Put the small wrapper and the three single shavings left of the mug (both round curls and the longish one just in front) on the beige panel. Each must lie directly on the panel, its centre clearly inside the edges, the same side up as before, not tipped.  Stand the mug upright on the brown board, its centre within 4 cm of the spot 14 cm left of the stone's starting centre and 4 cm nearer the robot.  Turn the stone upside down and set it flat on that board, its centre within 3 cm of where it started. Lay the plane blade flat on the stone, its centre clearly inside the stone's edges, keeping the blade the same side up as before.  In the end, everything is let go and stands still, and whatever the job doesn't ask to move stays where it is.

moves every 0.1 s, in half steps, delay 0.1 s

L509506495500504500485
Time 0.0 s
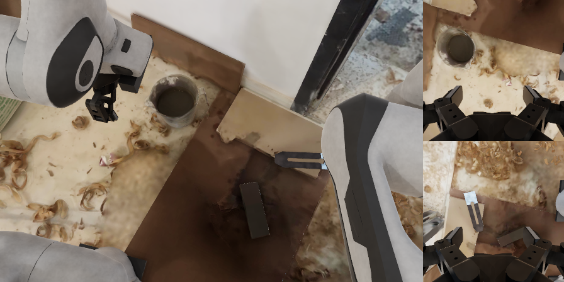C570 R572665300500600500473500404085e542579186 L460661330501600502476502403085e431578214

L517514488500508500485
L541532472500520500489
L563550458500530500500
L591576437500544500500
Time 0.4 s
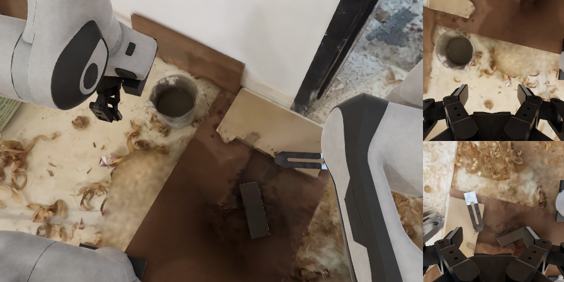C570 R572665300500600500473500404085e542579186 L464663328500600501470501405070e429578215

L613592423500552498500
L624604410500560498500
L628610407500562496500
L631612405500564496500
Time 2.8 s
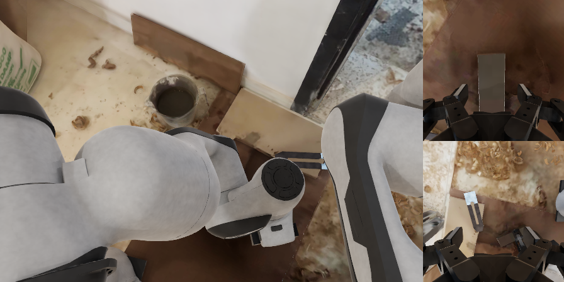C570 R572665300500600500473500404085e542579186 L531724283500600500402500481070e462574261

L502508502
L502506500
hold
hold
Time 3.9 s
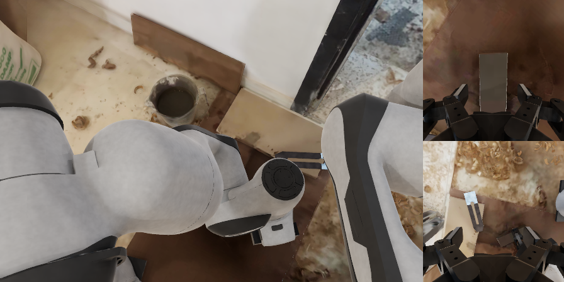C570 R572665300500600500473500404085e542579186 L531726284500600500402500481070e465576263

L498546498
L500552496
L503544492
L505534492
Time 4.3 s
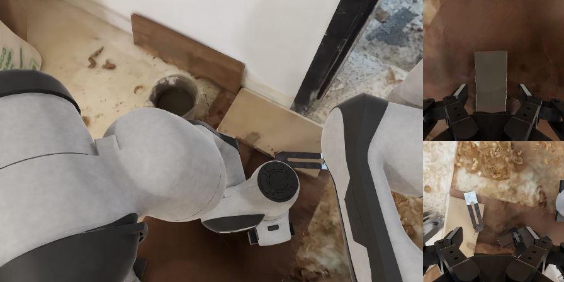C570 R572665300500600500473500404085e542579186 L530732284500600500402500481070e468578267

L507518495
L506506497
L506500499
L506498499
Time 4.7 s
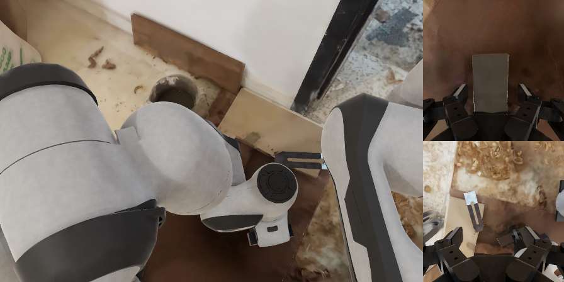C570 R572665300500600500473500404085e542579186 L531735284500600499402500481070e471579269

L504498496502500500460
L502498496502500500460
L500498496500500500460
L500498500500500500460
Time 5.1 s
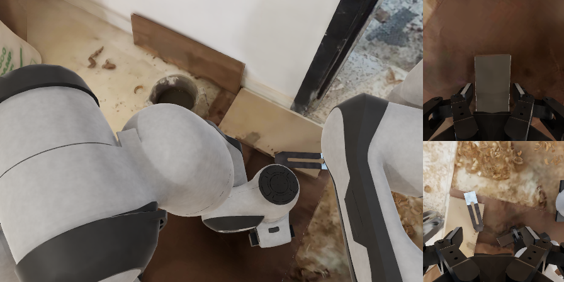C570 R572665300500600500473500404085e542579186 L531735284500600500402500481047e471579269

L498498502500500500460
L498498502500500500460
L498498502500500500460
L498498502500500500460
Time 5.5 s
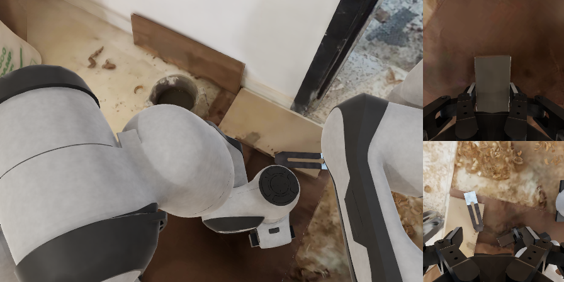C570 R572665300500600500473500404085e542579186 L531735284500600500402500481043e471579269

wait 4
L498488502
L498478502
L498450502
L498422500
L494386501498502498490
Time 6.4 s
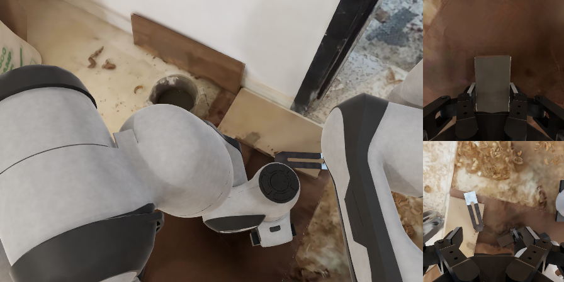C570 R572664300500600500473500404085e542579186 L532732284501600499402501479043e467577266

L489358505498500496490
L481348512491498489490
L472348519486494482490
R496500502502500504485 L467364529475488469490
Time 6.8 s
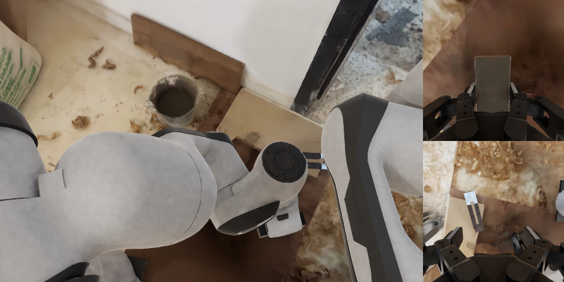C570 R572664300500600500473500404085e542579186 L534713286506600493403504474043e455572254

R491498505505500511485 L464378536468482460490
R481496510509498525488 L466392541459478453490
R470492517516496538500 L470400539455478449490
R459490524522494555500 L478402536452476445490
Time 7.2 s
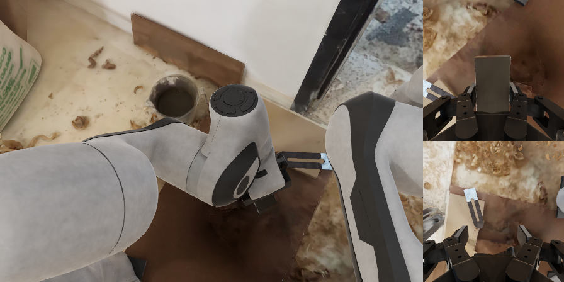C570 R570664301492600503473501404070e543579185 L528697295529593478411517458043e441570246

R449486531527494565500 L484402535452476443490
R442484534530494574500 L490398537452476441490
R440486536532494578500 L494394542452474441490
R438490538532492580500 L497390548452474439490
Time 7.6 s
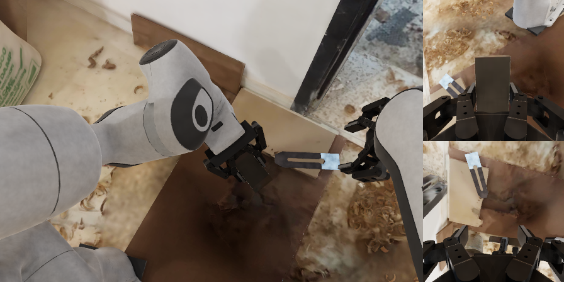C570 R562660305457589517473506404070e551579184 L524685303556574464426526438043e434570246

R438492538532492580500 L497388552452474439490
R438494538532492580500 L498388556452474439490
R436492536532492580500 L498392560452472439490
R432494533528492575500 L498398562452472439490
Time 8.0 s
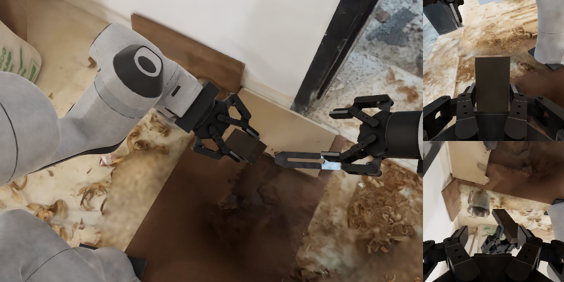C570 R553657311425560530472512405070e561578187 L521670311581544461446527420043e431571249

R428496533527492569500 L498402562454474441490
R418502536520492554500 L498414556461478448490
R410508537517492544500 L499424552467480454490
R402516536511492529500 L502438540476486463490
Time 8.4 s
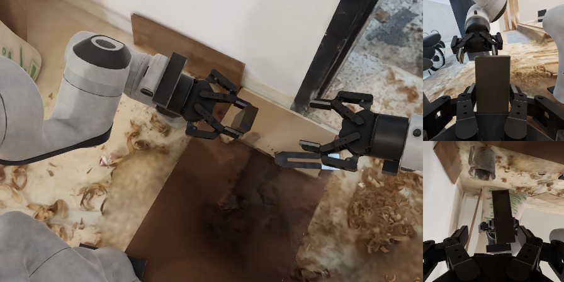C570 R542656316411529534469515406070e569576196 L519658319593514467465518408043e432571254

R398522536506494517500 L503450528483490470490
R404526532503496508500 L506462517490496479490
R412528531 L507468511495500485490
R427526527 L507472507497502488490
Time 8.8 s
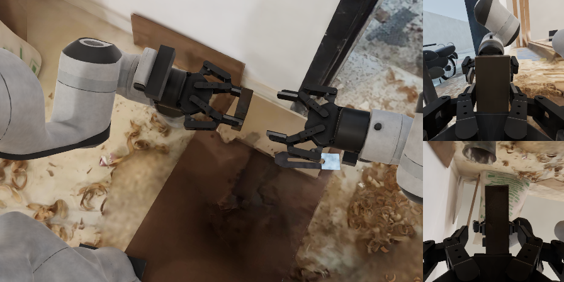C570 R528658321408521532470514406070e571574205 L518655322596505471471514405043e433571257

R441524522 L507474507499502490490
R460522516 L508474505499502490490
R473518511 L508474505499500490490
R483516508 L506480505499500492490
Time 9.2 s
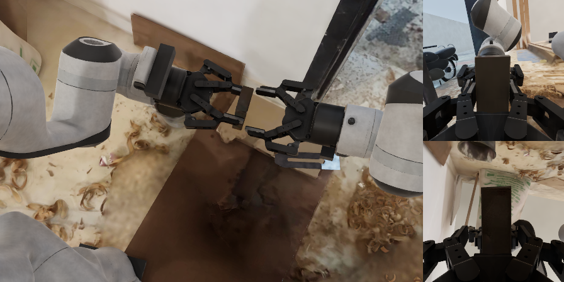C570 R521660323407521532471514405070e570573210 L519653322596502471471515405043e434571257

R489512507 L504488502
R491512505 L502496500
R491512505
R492512503502500498460
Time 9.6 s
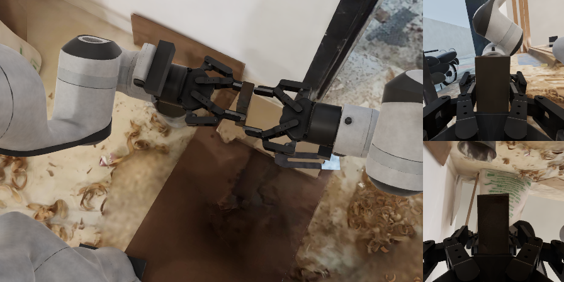C570 R520660324408521532471514405070e569573211 L519652323596500471471515405043e434571257

R492512503500500498460
R492510503500500498460
R494508501500500498460
R498504502500500500460
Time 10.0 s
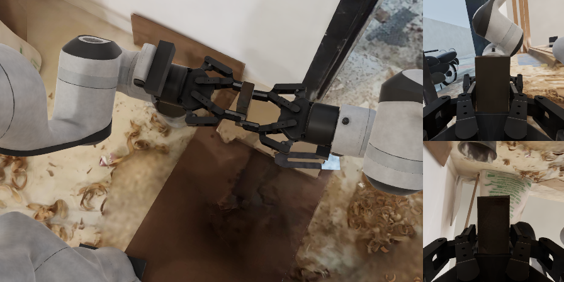C570 R519661324408521532471515406043e569573211 L519652323596500471471515405043e434571257

R500502500500500500460
R500500500500500500460
R500500500500500500460
hold
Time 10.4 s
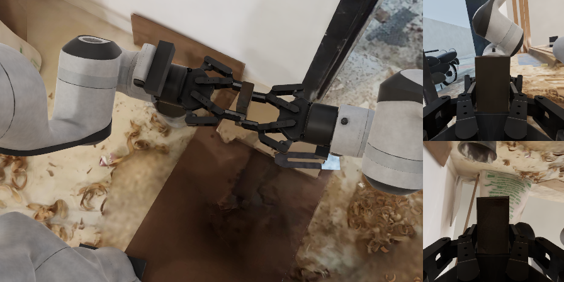C570 R519661324408521532471515406043e569573212 L519652323596500471471515405043e434571258

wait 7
L502500498500502500527
L502500498500502500527
L502500498500502500527
L498502502500500500520
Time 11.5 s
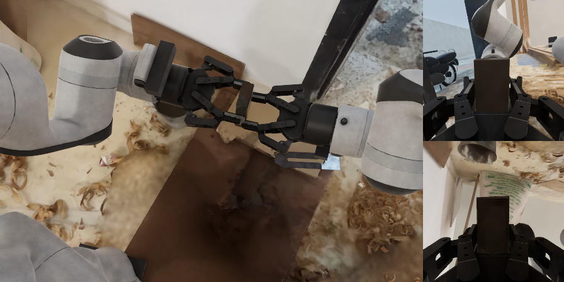C570 R519662324408522532471515405043e569573212 L520651322595500470470515406059e434571257

R500490500 L493504505500498500511
R500488502 L493506505
R500486502 L493506505
R500488500 L493506505
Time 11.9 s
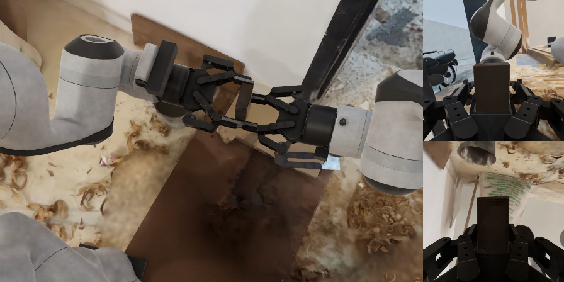C570 R519663324408523532471515406043e569573213 L520651322595500470470515406070e434571257

R500488500 L496506504
R500488500 L498506502
R500492500 L500506500
R500494500 L500506498
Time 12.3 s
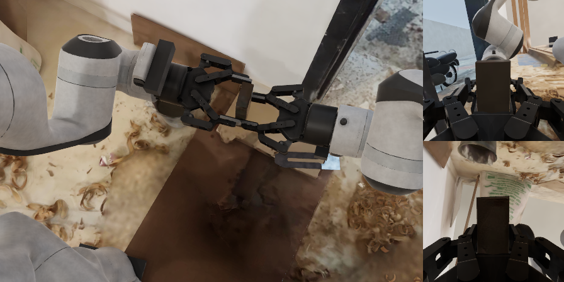C570 R519662324408522532471515406043e569573212 L519651323596500471471516406070e434571258

L500506498
L500504498
hold
L492500501
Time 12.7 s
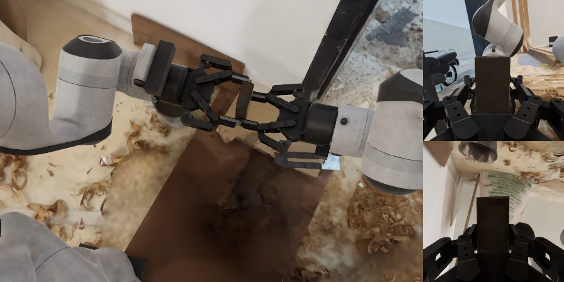C570 R519661324408522532471516406043e569573212 L519652323596500471471515405070e434571258

L481498504
R502508496496502498490 L459498510
R503514492493504493490 L436500515
R506534481482510484490 L413506521501500510500
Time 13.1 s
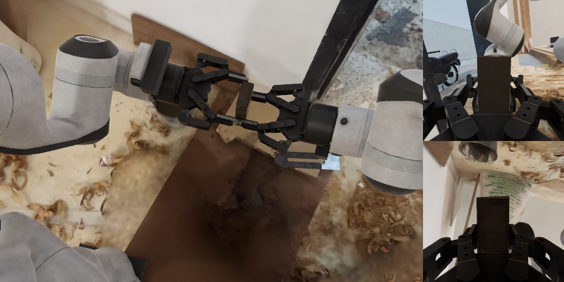C570 R519661324408522532471515406043e569573211 L516652324596499472472515405070e434571258

R511552471475516473490 L398512530502500518500
R512574465464524462490 L400520530505496533500
R514586463457528453490 L409524529505494545500
R515596469451532447490 L427534527505488563470
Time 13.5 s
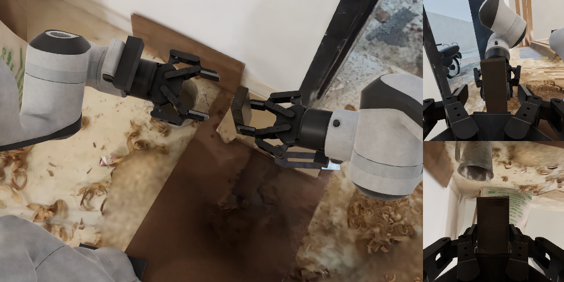C570 R520671322416541535463505407043e567573208 L501657328596510474473515405070e431571255

R514602479450534444490 L439540524508484575470
R520606478450536442490 L450540519509480583474
R525612472448538440490 L452542515511478586483
R534616459446538438490 L450546513513476586493
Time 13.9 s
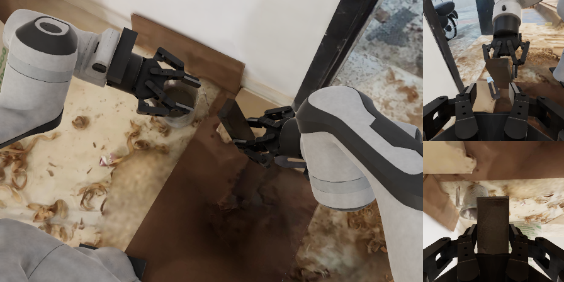C570 R519685319437571532449493415043e561572206 L494665333586547481474508404040e428571245

R539618450446538438490 L446550514515474586500
R547618437448538438490 L442552516517472588500
R552616427448538438490 L442552520517470588500
R556614411450538436490 L441550524519470588500
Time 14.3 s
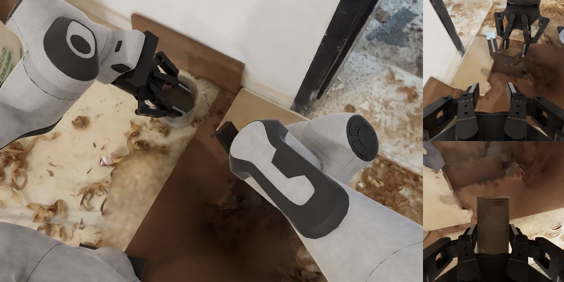C570 R522702309466593515432487428043e552571211 L488675334559580491480504402040e430572236

R557612401452538437490 L439550526519470586500
R552606403456534443490 L439548530521472587500
R546600406457532449490 L438548532523472587500
R535588433466526460490 L446548537524472581500
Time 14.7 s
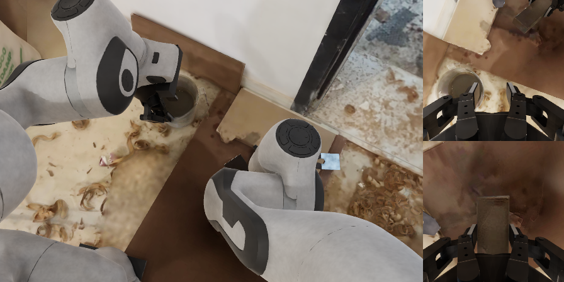C570 R529717293498600494418495443043e543571218 L480684335518598501488503401040e438572233

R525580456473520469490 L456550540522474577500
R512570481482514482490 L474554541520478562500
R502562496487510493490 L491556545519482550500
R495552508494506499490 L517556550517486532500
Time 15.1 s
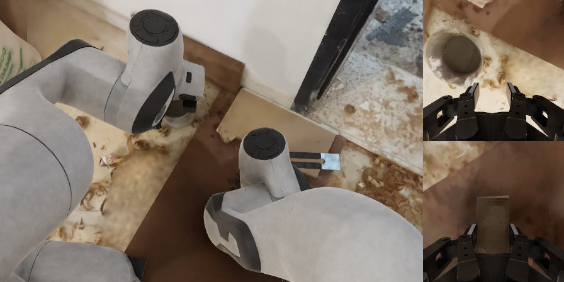C570 R533727286511598482413501451043e542571230 L473693336480598508494507400040e447572238

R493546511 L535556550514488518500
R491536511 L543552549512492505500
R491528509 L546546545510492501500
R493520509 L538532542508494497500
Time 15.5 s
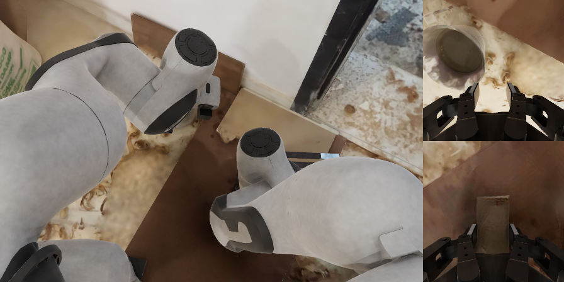C570 R533732286511597480412500453043e545573239 L476702339471595509496508400040e450571249

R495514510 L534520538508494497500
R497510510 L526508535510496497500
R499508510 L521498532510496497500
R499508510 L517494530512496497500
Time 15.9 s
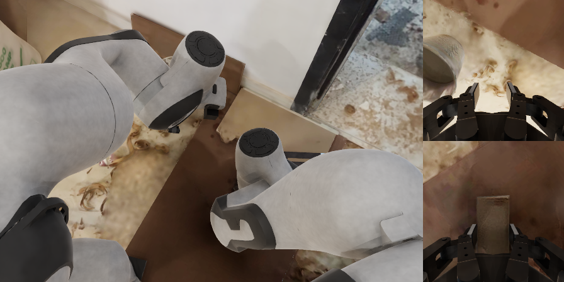C570 R532733287511597480412500452043e545573241 L478706340472596508496507400040e450571256

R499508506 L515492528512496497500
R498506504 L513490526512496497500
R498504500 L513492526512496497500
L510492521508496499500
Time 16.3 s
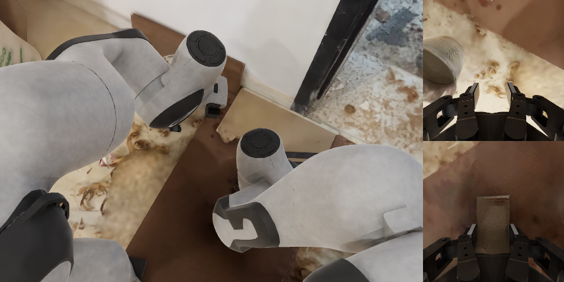C570 R532733288510598481412500452043e546573243 L479705342472595510497510401040e450571257

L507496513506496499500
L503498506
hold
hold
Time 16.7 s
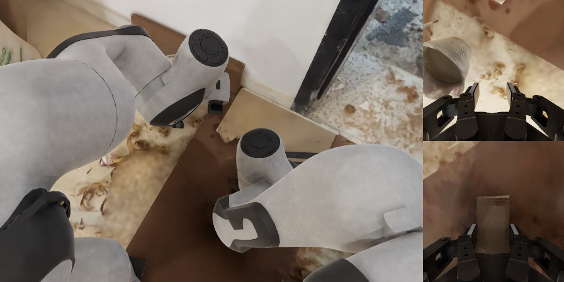C570 R532733288510598481412500452043e546573243 L480705344473595512499512401040e451571257

hold
R498502500500500500520
R498502500500500500520
R498502500500500500520
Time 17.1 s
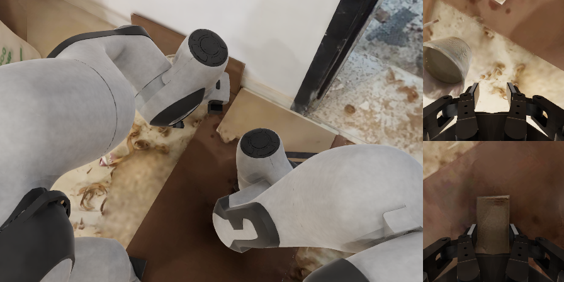C570 R532733288510598481412500452049e546573243 L480705344473595512499512401040e451571257

R500502500498500500514
R500502498498500500505
hold
hold
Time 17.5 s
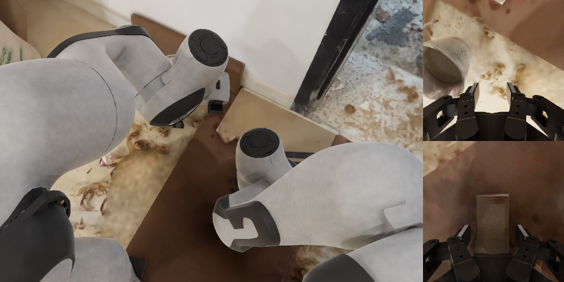C570 R532734288510598481412500452063e546574243 L480705344473595512499512401040e451571257

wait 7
R502490498 L499500506
R502482498 L499500514
R506462501500498500500 L499500532
R508444505502494500500 L497500550
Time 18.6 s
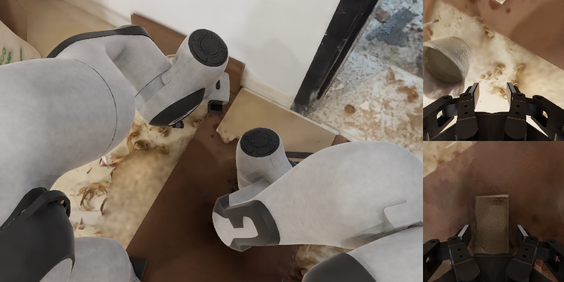C570 R532733288509598480411499454063e546573241 L480705344472595513498513401040e450572258

R519428514504482502500 L499504568
R530420523506470503500 L500510578
R550430537507454507500 L500520572
R567442547509444509500 L501528562
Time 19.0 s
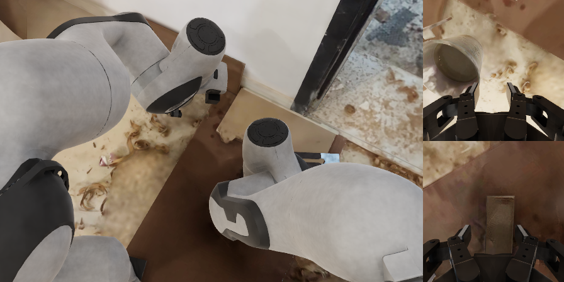C570 R536725292510598482417499444063e544571233 L479705353472595514497514401040e449572265

R583462557509432513500 L504538543
R592476564508424515500 L505542529
R597486573508420515500 L504544519
R598492579510418517500 L505542515
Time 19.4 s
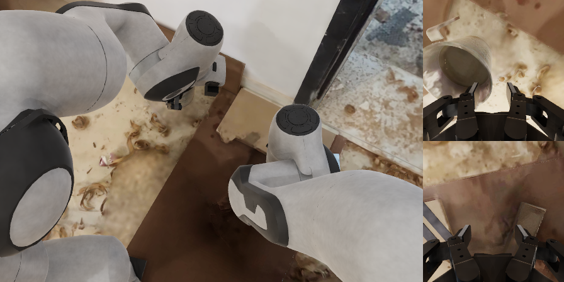C570 R550719300509599490441497419063e545571229 L479710357472595513497513401040e447575274

R592500580510420517500 L505536513
R586506579510422517500 L505532513
R571510570509432513500 L505522513
R556512560509442513500 L507516513
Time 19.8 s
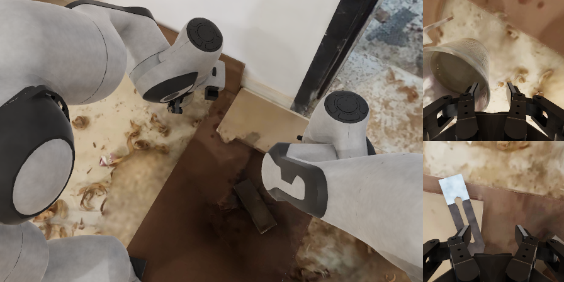C570 R565718310505600496475497403063e550571234 L478715357472595512498512401040e446576279

R533514546507458509500 L507508513
R516512536507470509500 L507502513
R503508524505482507500 L505500513
R498504518506490505500 L505498513
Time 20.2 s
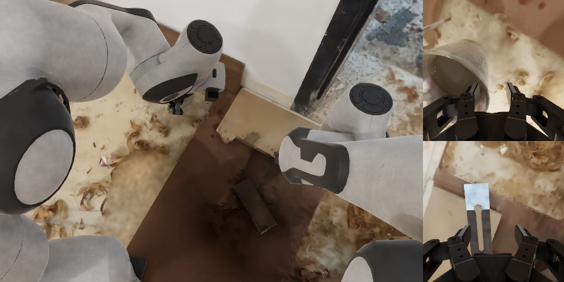C570 R570720314502600497491497400063e554572239 L479716357473595512498512401040e446577280

R497502514506494503500 L503500510500500500460
R497500514506494503500 L501502506500500500460
R497500512506494503500 L500502504500500500464
R497500512506494503500 L500502500500500502474
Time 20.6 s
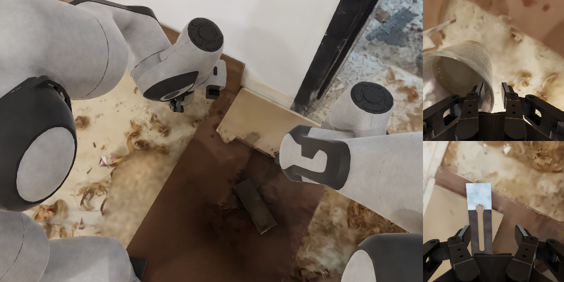C570 R570720315502600498493498400063e554573240 L479716359473595512498512401017e446577281

R497500510504496502500 L500500500500500502484
R497502506 L500500498500500502493
R496502504 L500500496498500500495
L500500496498500500495
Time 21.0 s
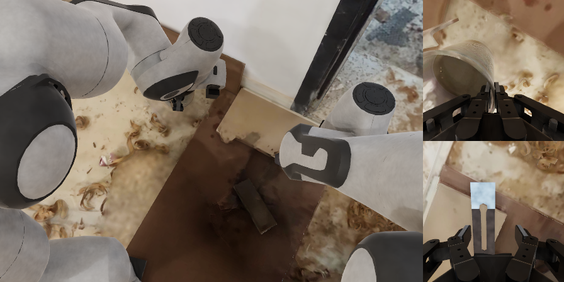C570 R570720316501600499494499400063e554573240 L479716359473595513498513401005e446577282

L500500496498500500495
hold
hold
hold
hold
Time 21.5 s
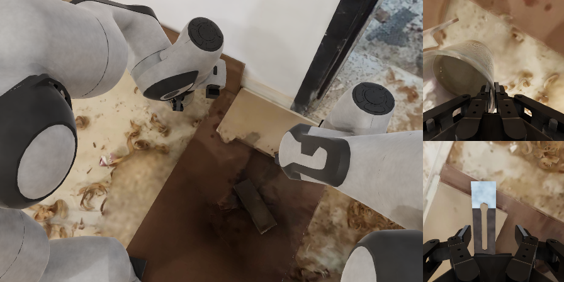C570 R569720316501600500495500400063e554573240 L479716359473595513498513401005e446577282

hold
hold
hold
hold
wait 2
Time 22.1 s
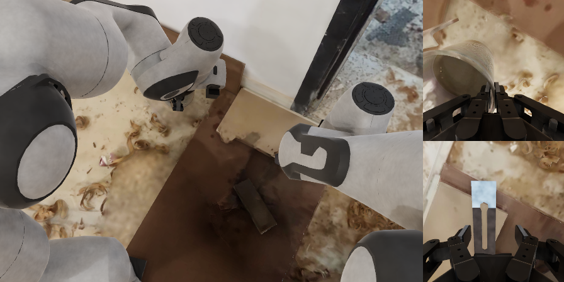C570 R569720316501600500495500400063e554573240 L479716359473595512499512401005e446577282

hold
hold
hold
hold
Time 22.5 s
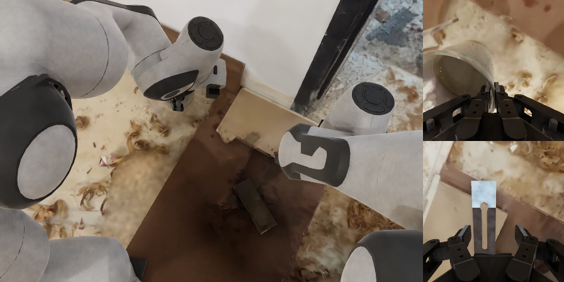C570 R569720316501600500495500400063e554573240 L479716359473596512499512401005e446577281

L498496498
L498490498
L498478498
L498466500
